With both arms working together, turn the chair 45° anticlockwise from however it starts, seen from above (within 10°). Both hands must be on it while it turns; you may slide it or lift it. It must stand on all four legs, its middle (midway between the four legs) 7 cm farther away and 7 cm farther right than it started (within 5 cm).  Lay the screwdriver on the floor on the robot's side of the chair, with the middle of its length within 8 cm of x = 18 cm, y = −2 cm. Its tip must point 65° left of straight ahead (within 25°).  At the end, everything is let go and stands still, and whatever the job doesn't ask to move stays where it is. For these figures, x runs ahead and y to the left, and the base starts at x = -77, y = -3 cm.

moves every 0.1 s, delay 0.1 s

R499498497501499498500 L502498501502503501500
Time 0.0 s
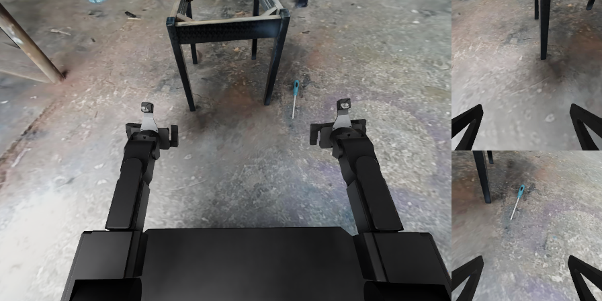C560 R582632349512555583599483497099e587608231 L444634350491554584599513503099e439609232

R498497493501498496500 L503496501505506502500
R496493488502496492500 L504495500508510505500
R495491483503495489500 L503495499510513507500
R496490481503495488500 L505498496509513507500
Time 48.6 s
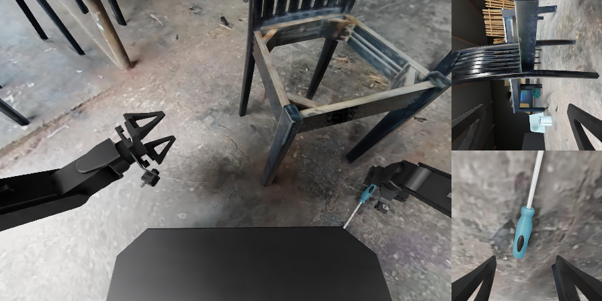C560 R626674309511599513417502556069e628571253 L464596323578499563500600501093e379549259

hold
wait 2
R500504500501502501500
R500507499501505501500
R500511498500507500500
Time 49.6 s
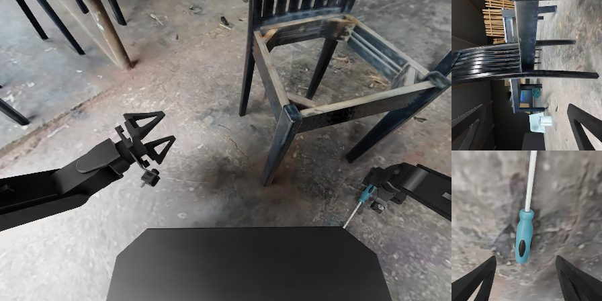C560 R627677309511598514424500565069e626574252 L464596323578499563500600501093e379549259

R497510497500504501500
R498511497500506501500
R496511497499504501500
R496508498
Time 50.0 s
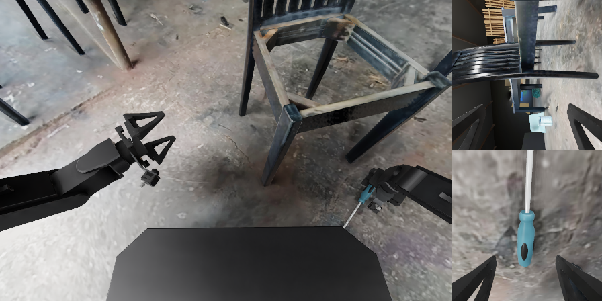C560 R627680309511598514427499568069e624575252 L464596323578499563500600501093e379549259

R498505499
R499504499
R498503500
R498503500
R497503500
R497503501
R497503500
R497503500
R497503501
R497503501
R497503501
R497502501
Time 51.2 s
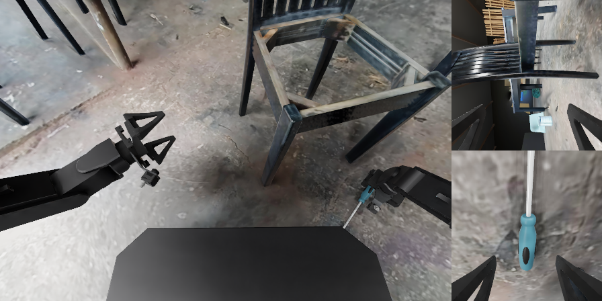C560 R627680308512598513427499569069e624576252 L464596323578499563500600501093e379549259

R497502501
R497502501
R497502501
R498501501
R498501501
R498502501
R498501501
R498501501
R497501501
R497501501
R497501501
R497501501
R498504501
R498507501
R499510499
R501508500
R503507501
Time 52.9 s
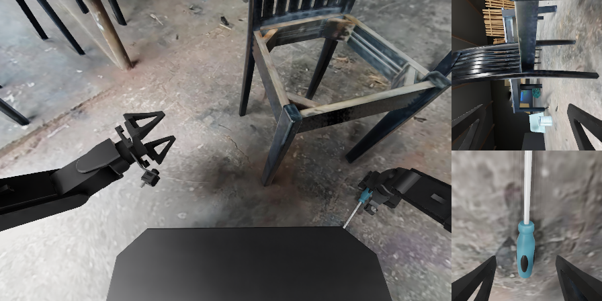C560 R626683307510599513428499569069e622578253 L464596323578499563500600501093e379549259

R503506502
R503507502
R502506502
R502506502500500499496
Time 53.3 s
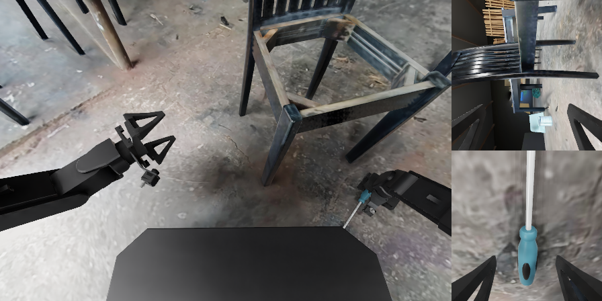C560 R626686307510599513428498570069e620579254 L464596323578499563500600501093e379549259

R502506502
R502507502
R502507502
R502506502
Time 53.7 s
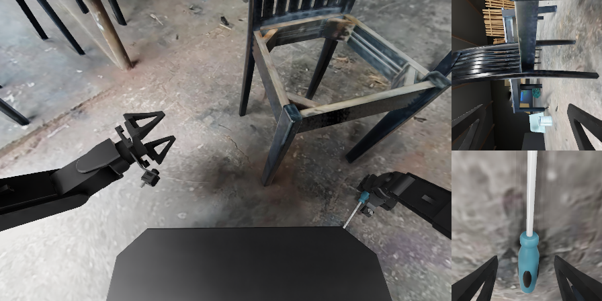C560 R626689307510599513429498570066e619580255 L464596323578499563500600501093e379549259

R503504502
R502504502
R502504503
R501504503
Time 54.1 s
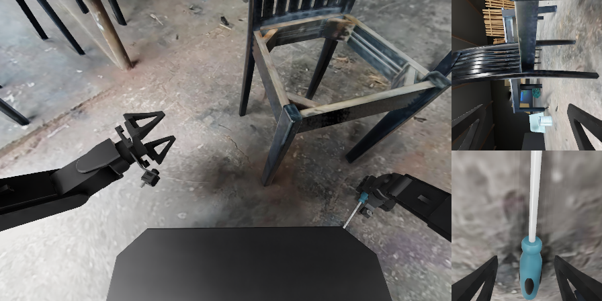C560 R627690307510599513429498570066e617581256 L464596323578499563500600501093e379549259

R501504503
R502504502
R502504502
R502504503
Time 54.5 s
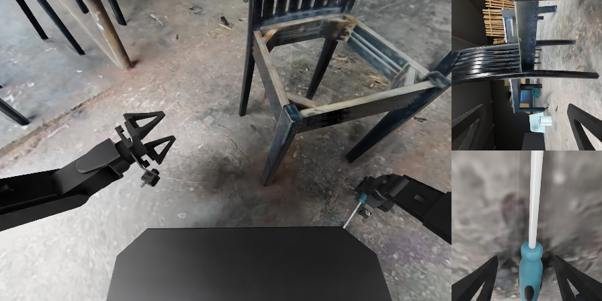C560 R626692307510599513429498570066e616582257 L464596323578499563500600501093e379549259

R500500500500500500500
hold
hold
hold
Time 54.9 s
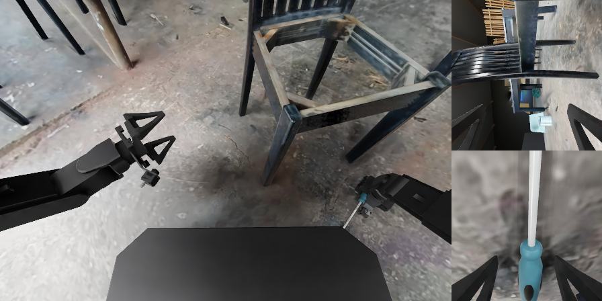C560 R627692307510599513429498570066e615582257 L464596323578499563500600501093e379549259

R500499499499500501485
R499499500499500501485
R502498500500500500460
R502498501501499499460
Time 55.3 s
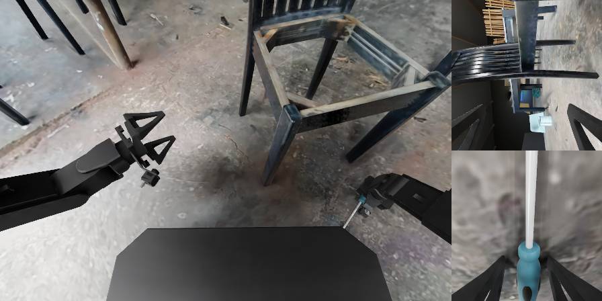C560 R626692307509599513429498570036e615582257 L464596323578499563500600501093e379549259

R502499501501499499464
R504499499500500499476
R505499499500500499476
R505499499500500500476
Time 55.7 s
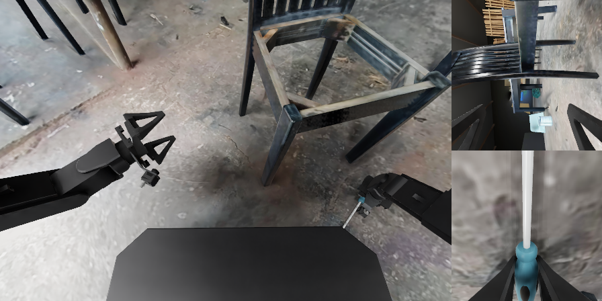C560 R625692307509599513429497570025e616582257 L464596323578499563500600501093e379549259

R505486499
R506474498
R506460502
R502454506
